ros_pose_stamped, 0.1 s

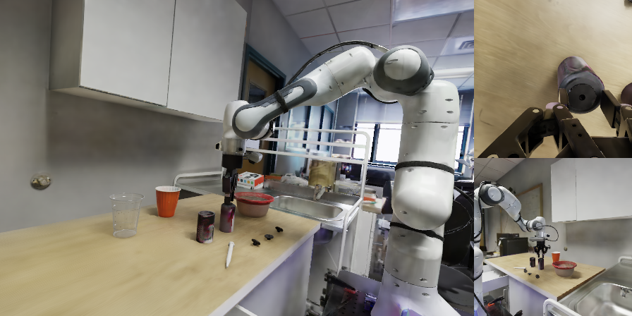R 538 64 264, 0 0 -100, -36 93 0, 41. Camera 85 741 464, 54 -84 -6, -83 -54 9
pose: {position: {x: 0.5385, y: 0.0645, z: 0.2637}, orientation: {x: 0.180, y: -0.984, z: 0.000, w: 0.002}}
gripper: {position: 0.0408}

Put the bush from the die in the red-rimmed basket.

pose: {position: {x: 0.5400, y: 0.0643, z: 0.2558}, orientation: {x: 0.181, y: -0.983, z: 0.001, w: 0.002}}
gripper: {position: 0.0411}
